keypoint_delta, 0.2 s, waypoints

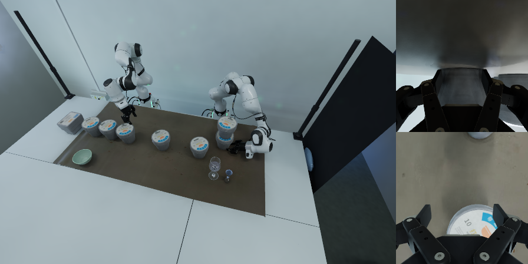R -505 960 1004, 25 97 -4, -18 0 -98, 88. L 256 1156 897, -73 53 43, -50 1 -87, 64. Camera 1171, 0 74 68, 100 0 0

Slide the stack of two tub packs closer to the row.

R532485514494501501492502502 L462491528501499506499500497
